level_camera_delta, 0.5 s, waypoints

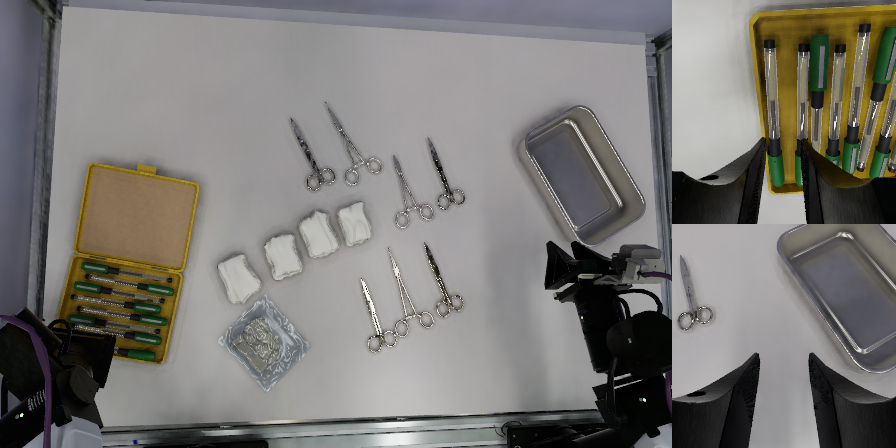R 459 715 41, 0 35 94, 100 0 0, 37. L -265 798 -116, -32 94 12, 22 -5 97, 25. Camera 850, 13 99 10, 99 -13 0

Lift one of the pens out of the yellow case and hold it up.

R500498501501500500499 L493496501503499505501
